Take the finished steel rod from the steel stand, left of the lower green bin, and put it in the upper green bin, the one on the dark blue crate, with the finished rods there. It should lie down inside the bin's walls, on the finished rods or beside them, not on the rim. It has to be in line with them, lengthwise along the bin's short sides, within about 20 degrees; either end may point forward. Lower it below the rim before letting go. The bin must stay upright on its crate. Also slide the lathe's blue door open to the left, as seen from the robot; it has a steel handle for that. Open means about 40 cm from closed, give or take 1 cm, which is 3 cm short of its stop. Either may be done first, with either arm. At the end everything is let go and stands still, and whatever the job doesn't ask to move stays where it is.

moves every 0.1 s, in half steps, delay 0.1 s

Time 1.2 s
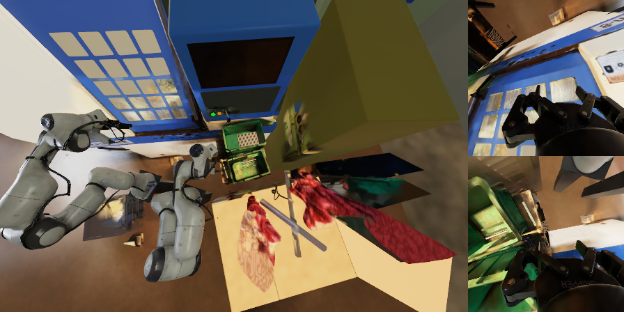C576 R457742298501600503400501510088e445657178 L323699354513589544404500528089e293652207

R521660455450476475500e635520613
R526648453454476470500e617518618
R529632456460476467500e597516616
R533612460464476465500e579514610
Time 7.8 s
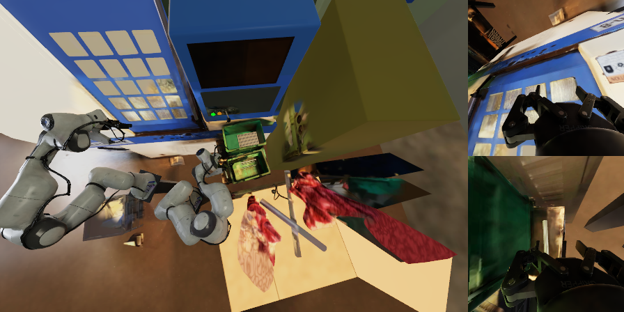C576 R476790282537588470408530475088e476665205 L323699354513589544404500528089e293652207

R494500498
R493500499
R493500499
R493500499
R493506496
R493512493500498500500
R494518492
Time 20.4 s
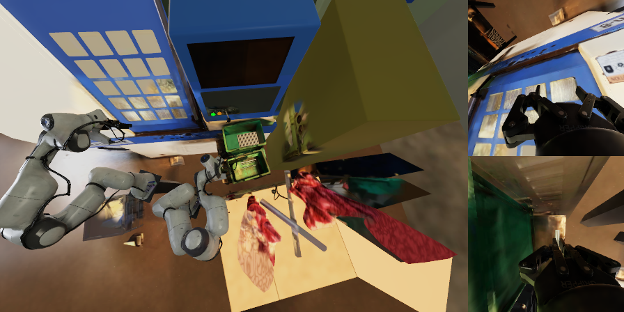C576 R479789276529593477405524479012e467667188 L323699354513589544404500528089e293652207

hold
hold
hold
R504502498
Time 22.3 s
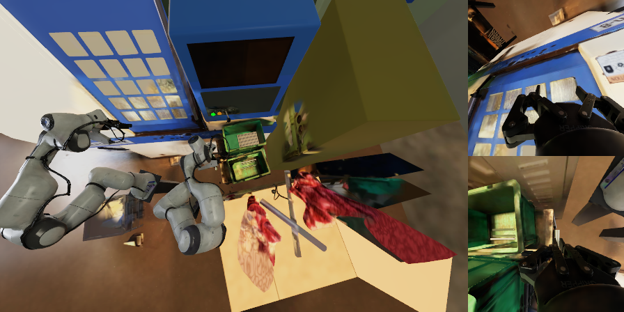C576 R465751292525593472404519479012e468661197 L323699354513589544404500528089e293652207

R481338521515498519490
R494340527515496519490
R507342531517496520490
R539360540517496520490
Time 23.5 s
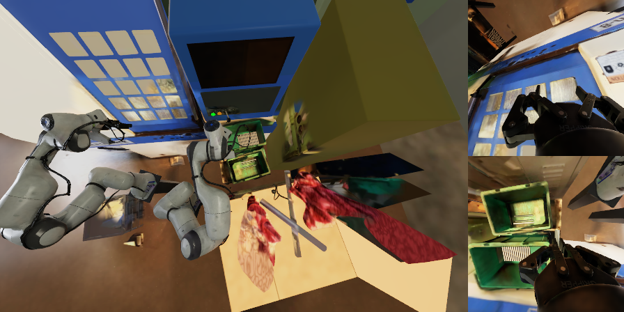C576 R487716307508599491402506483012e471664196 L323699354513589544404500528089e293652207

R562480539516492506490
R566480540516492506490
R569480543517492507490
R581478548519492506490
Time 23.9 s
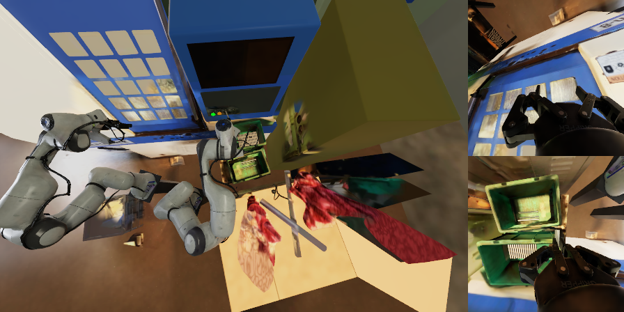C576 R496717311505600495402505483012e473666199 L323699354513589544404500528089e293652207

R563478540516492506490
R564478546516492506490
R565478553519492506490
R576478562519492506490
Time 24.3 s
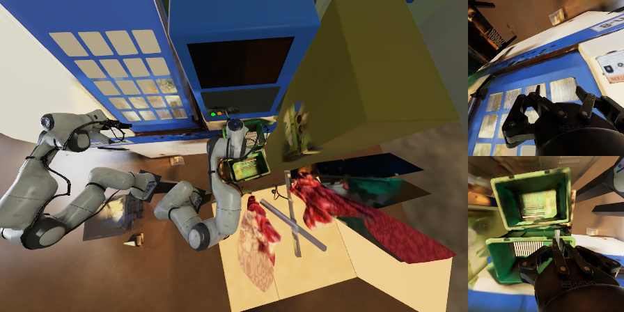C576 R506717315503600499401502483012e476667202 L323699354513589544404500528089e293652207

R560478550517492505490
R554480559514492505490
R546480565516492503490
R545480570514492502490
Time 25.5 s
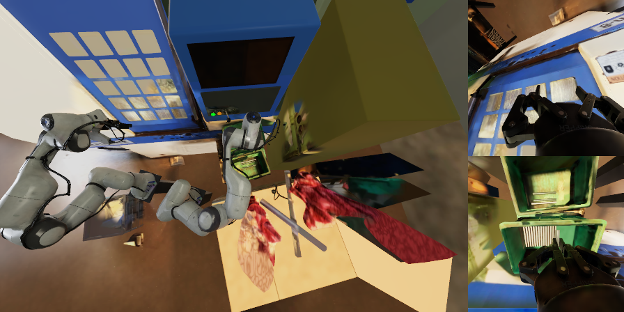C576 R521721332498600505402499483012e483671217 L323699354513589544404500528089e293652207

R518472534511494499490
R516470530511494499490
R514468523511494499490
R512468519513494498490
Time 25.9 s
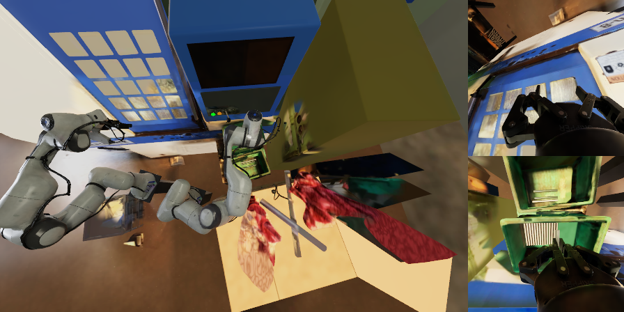C576 R522722334498600505402499482012e484671220 L323699354513589544404500528089e293652207

R512466516513494498490
R511466515513494498490
R509468514511494499490
R511468512511494499490
R511468512511494499490
R509468514511494499490
R509468514511494499490
R509468514511494499490
R509468514511494499490
R509466514511494499490
R506468511511494499490
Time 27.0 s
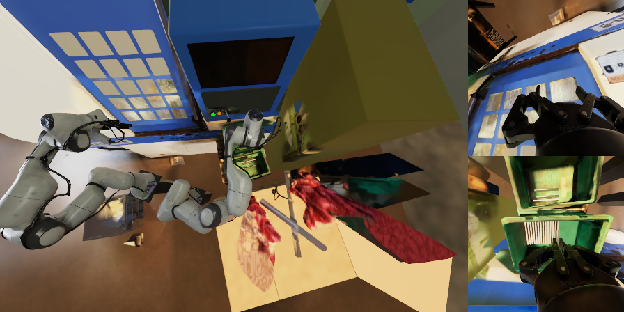C576 R523721335498600506402499482012e484671220 L323699354513589544404500528089e293652207

R503476508508496500490
R499484507506496500490
R499486504
R499486504
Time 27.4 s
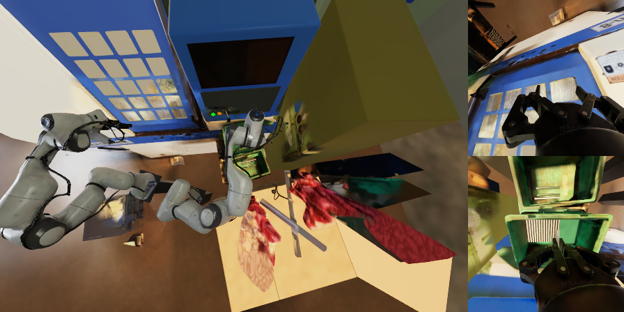C576 R524719336498600508402500481012e484672220 L323699354513589544404500528089e293652207

R499486504
R499486504
R499486504
R499488504
R499492501
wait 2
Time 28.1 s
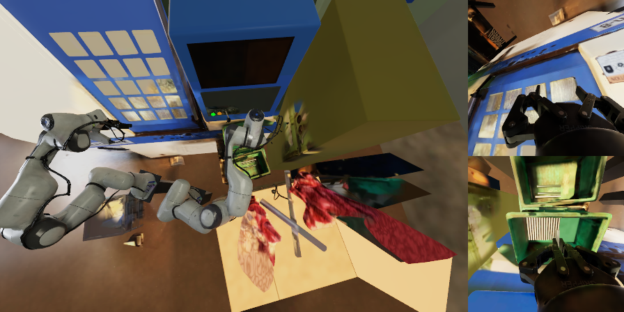C576 R524718337498599510402500480012e484672220 L323699354513589544404500528089e293652207

hold
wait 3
R500526497497500500490
R500552497496500499490
R500582497493502499490
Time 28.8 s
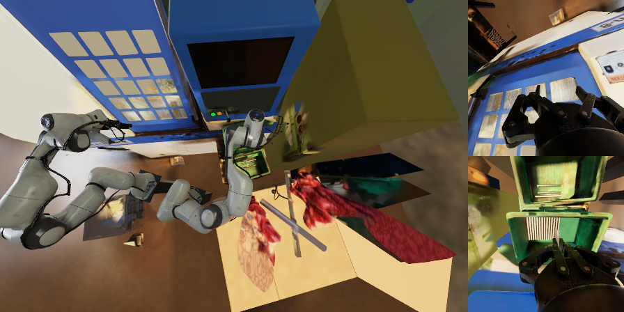C576 R524718337498599510402500480012e485673220 L323699354513589544404500528089e293652207

R496604502491502498490
R492592506493502499490
R489592509494502500490
R491592508493504499490
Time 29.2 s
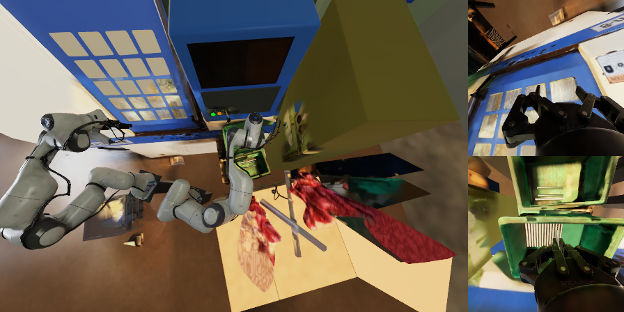C576 R525732336498600505402500478012e486676221 L323699354513589544404500528089e293652207

R495578506494506498490
R493580505494506498490
R495576503494506498490
R496572502494508498490
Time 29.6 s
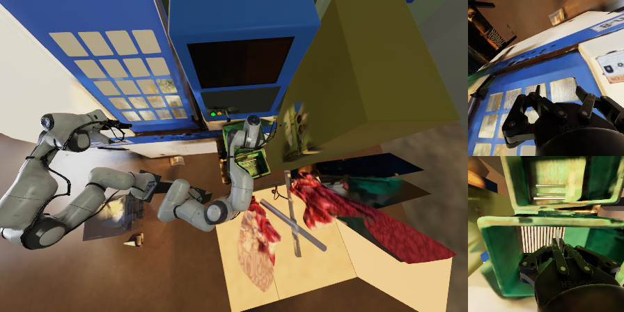C576 R525742337499600503403499478012e488679222 L323699354513589544404500528089e293652207

R497556500497508497490
R497548500497508497490
R497542497497506497490
R498538496497506497490
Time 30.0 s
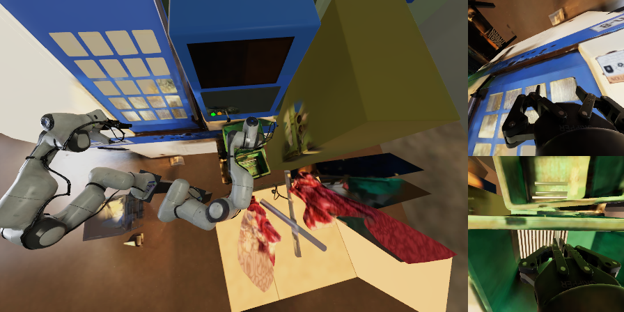C576 R524750337499600501402499478012e489682223 L323699354513589544404500528089e293652207

R498536496497506497490
R498528496499508499490
R498526496499508499490
R501524496500508497490
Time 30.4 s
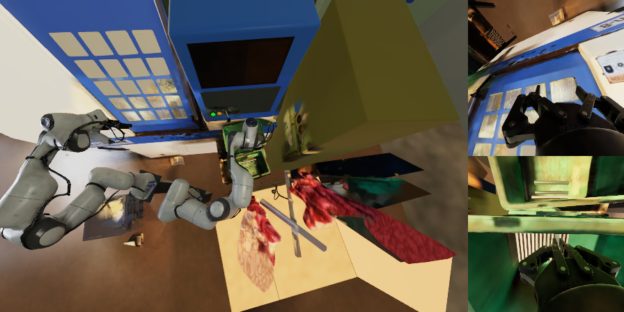C576 R524754337499600499402499478012e489683224 L323699354513589544404500528089e293652207

R501528496498506496490
R500530494497506497490
R500526494497506497490
R498518496499508499490
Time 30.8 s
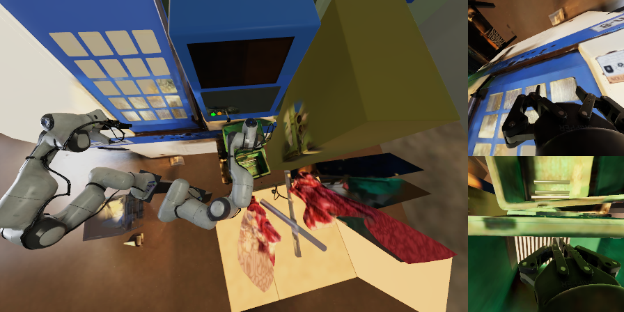C576 R524756337499600499402499478012e489684224 L323699354513589544404500528089e293652207

R501512496500508497490
R502510494500508497490
R502510494500506497490
R501510493500506497490
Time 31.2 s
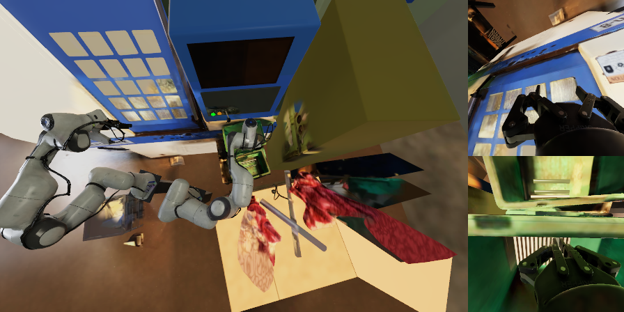C576 R524757338500600499402499478012e490684224 L323699354513589544404500528089e293652207

R501510493500506497490
R501510493500506497490
R501510493500506497490
R501510493499506499490
R501508493499506499490
R502504491
R502502494
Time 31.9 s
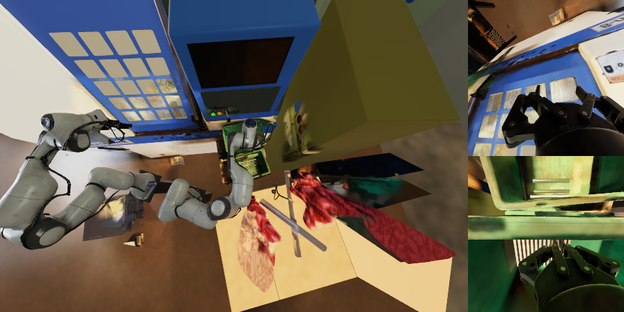C576 R524758337500600498402499479012e490684224 L323699354513589544404500528089e293652207

R502500494
R502500494
R502500494
R501500493
R501500493
R501500493
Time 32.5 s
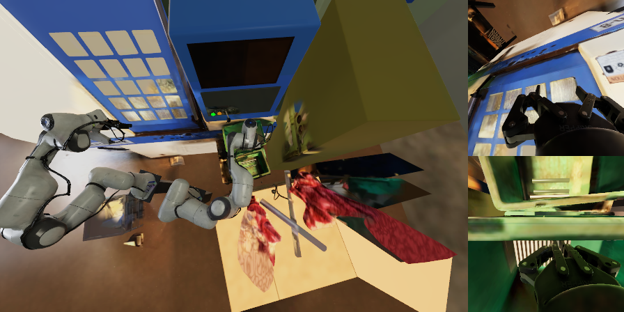C576 R524758338500600499402499480012e490684224 L323699354513589544404500528089e293652207

R502500494
R502500494
R504498493
R502498494
R502498494
R502498494
R502498494
R502498494499500499518
R502498494499500499518
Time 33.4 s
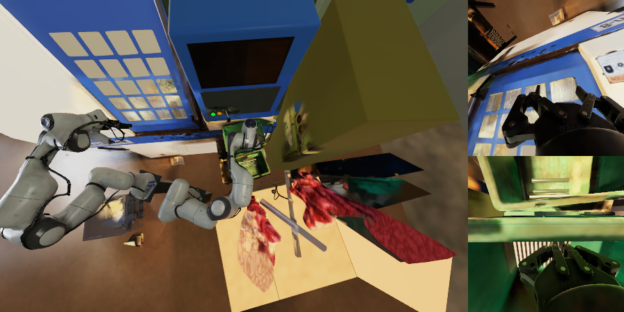C576 R524758338500600499402499481012e490684224 L323699354513589544404500528089e293652207

R502498494500500497518
R501498493499500499507
R502498491
R502498491
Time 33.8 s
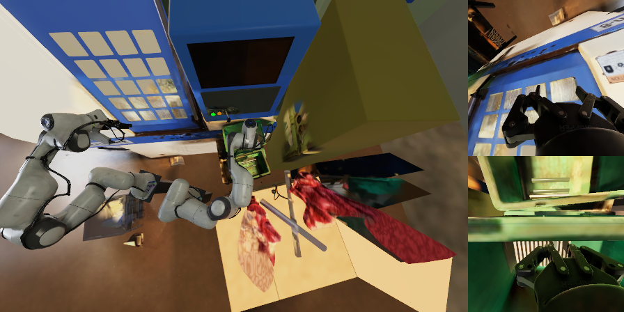C576 R524758338500600499402500481029e490684224 L323699354513589544404500528089e293652207

R502498491
R502498491
R501498493
R501498493
R501498493
R498466496503500500500
R500434497508500500500
R497388500517500502500
R494356500520500505500
R490340494520498507500
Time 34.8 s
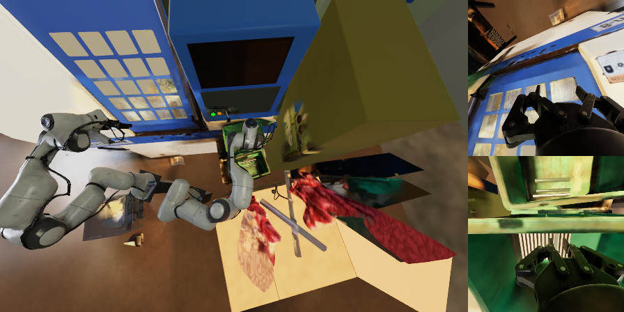C576 R526750339501600505402502482029e489683222 L323699354513589544404500528089e293652207

R487336488516496509500
R484360485510494509500
R485382487506494508500
R488426492502494510500
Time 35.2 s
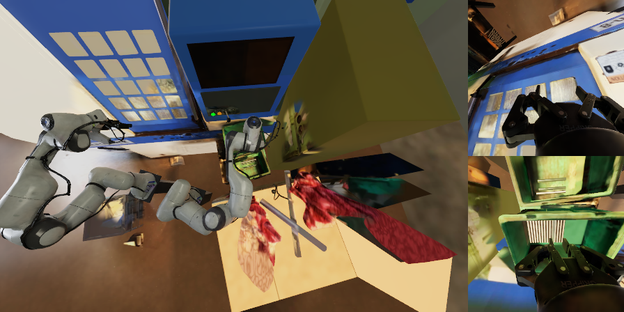C576 R525727338501599515401504483029e486678216 L323699354513589544404500528089e293652207

R491460498499494510500
R492482500498494511500
R490490502498494511500
R490492502498494511500
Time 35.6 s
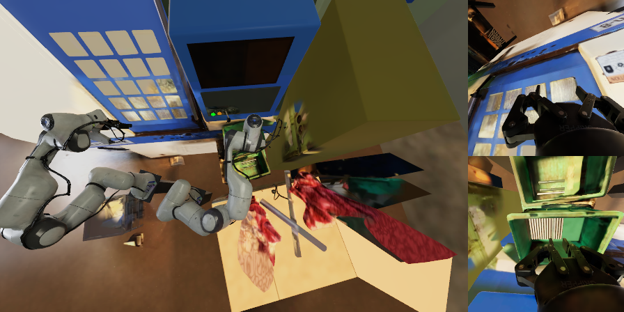C576 R525720337502599516401505484029e485675215 L323699354513589544404500528089e293652207

R490492502498494511500
R490492502498494511500
R490492502498494511500
R493492505499494507500
R498494506
R498496506
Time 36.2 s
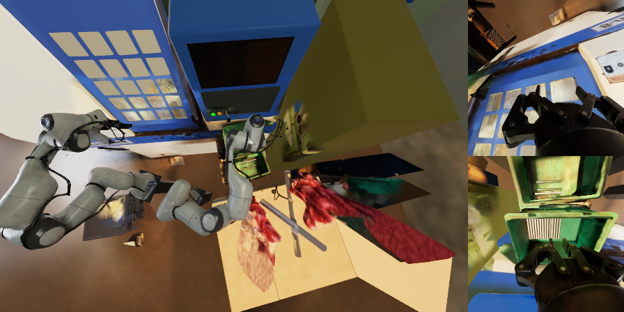C576 R525720337498599516402501482029e485675216 L323699354513589544404500528089e293652207

R497498503
hold
hold
hold
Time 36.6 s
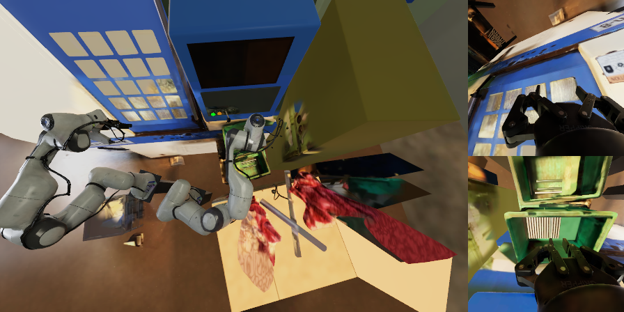C576 R524719337497599516402500481029e485675216 L323699354513589544404500528089e293652207

hold
hold
hold
hold
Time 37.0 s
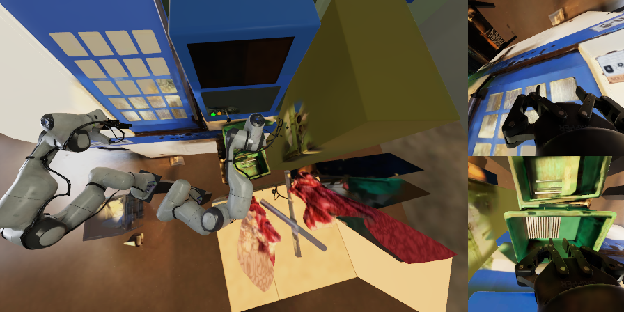C576 R524719337497599516402500481029e485675217 L323699354513589544404500528089e293652207

hold
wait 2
L527490506503500500500
L554482511505498497500
L580474518508496497495
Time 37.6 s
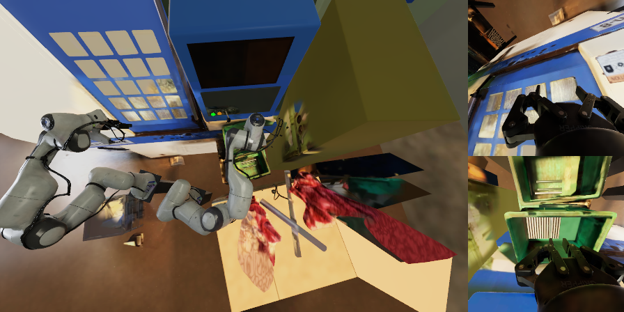C576 R524719337497599515402500481029e485675217 L324699354513588545404499528089e293652207

L600470520508496494495
L609470522507498493495
L582478519502498491500
L582478522502498491500
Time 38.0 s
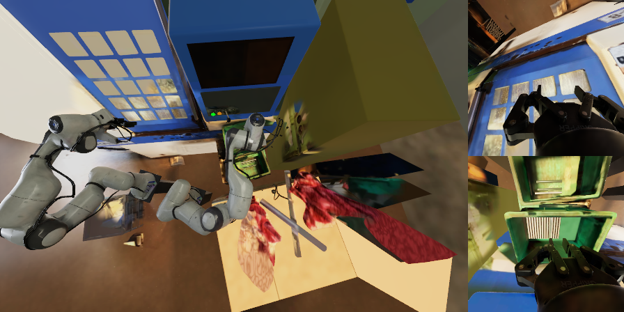C576 R524719337497599515402500481029e485675217 L335695356512585551404498527083e294651208

L586476523502498491500
L601472525504498490500
L582480519501498493500
L585480519501498493494
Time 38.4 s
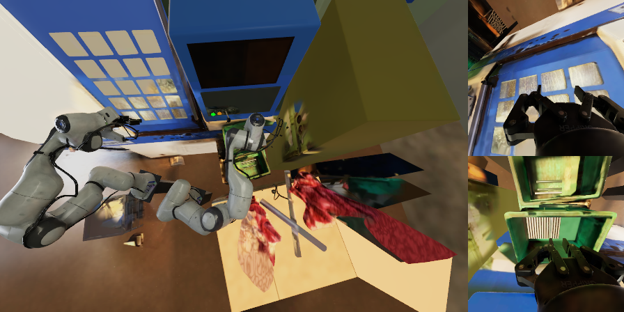C576 R524719337497599515402500481029e485675217 L346691358513583554403499526083e295647211

L588478522502498491494
L601474525504498490494
L582480519502498491500
L585480519502498491500
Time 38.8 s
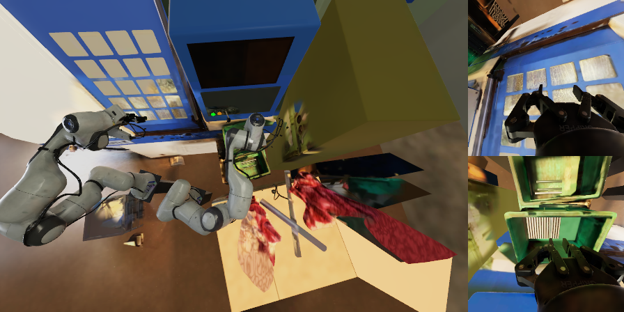C576 R524719337497599515402500481029e485675217 L358687361514581558403499524077e298643215

L588478522501498490500
L599474524504496490500
L579482519501498490500
L581482524501498493494
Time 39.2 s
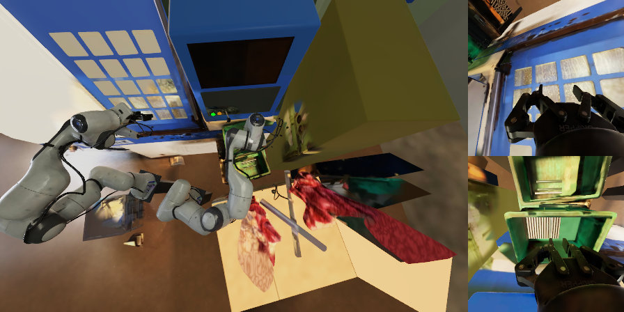C576 R524719337497599515402500481029e485675217 L368684362515579560403500524077e301640219

L581480526502496491494
L588474530504494493494
L570480527502494494500
L570478530502494494500
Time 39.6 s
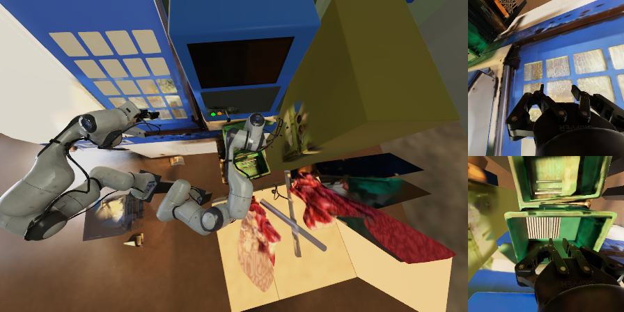C576 R524719337497599515402500481029e485675217 L379680364517576562403502523072e305637223

L573476533505494494500
L583472536507494493500
L564478530504496496500
L567478533505496497493
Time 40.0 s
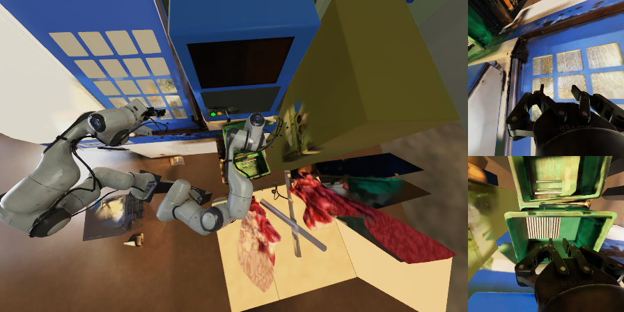C576 R524719337497599515402500481029e485675217 L390677366518574565403504522072e311635227

L570474536507494498493
L580470539508494497493
L563478535507494498500
L567476536505496497500
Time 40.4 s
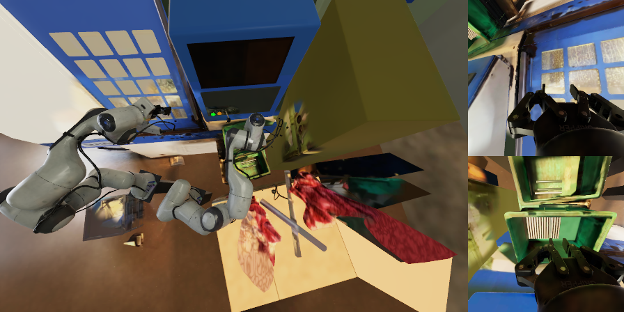C576 R524719337497599515402500481029e485675217 L401673368518572567402505521065e316633231

L570474538507496495500
L582468541508494497500
L564476536505496497500
L567476536505496497494
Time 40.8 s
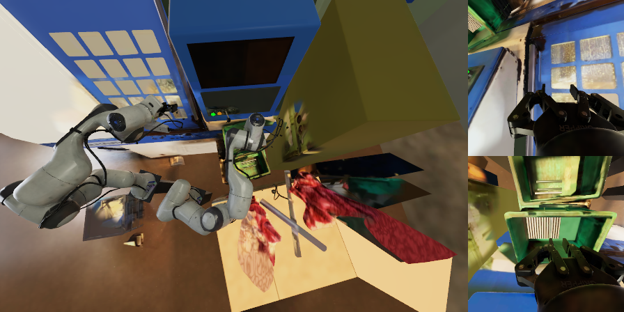C576 R524719337497599515402500481029e485675217 L412670370518569570402506520065e322631236

L563478535505496497494
L561476533505494497494
L557478532505496497500
L541482529503496497500
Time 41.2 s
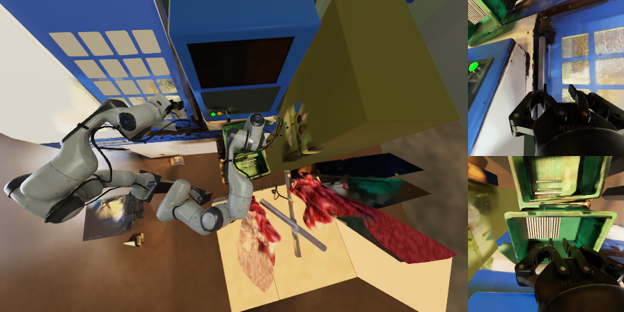C576 R524719337497599515402500481029e485675217 L423666373519566573402507520059e327630241

L533486526
L524488524501496499500
L521490521
L518492522
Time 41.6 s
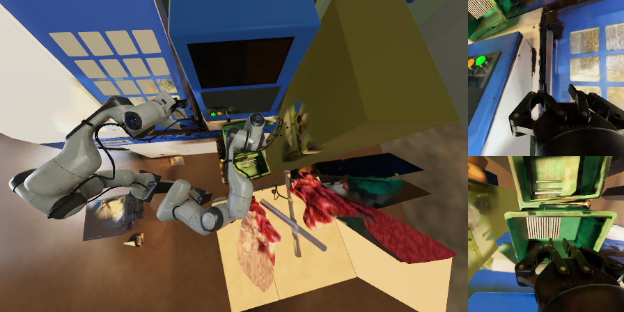C576 R524719337497599515402500481029e485675217 L427665374520564574402508520059e329630245

L517492520501494501500
L515492519
L515492519
L511492518
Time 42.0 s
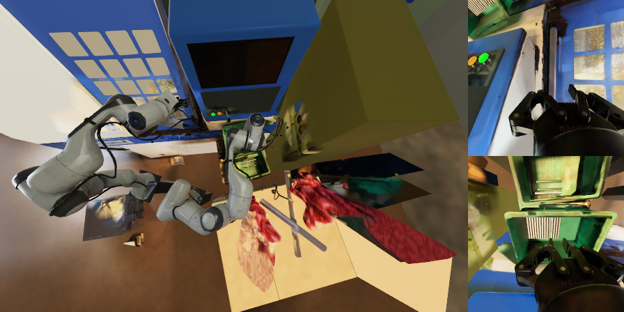C576 R524719337497599515402500481029e485675217 L430664375519563575402507519059e330630247

L505494518
L500498518
L497500516
L495500514
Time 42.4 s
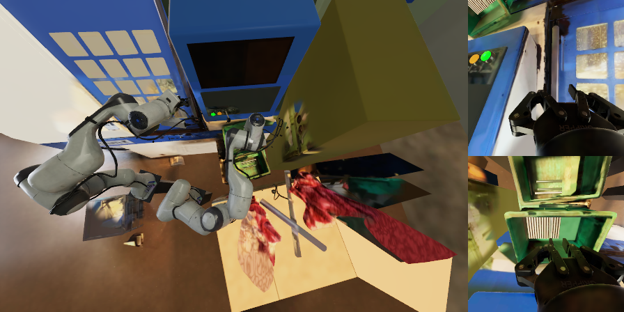C576 R524719337497599516402501481029e485675217 L432663375519563575402507519059e331630248

L495500514
L495500514
L495500514
L495500514
L495500514
L498500511
L500500508
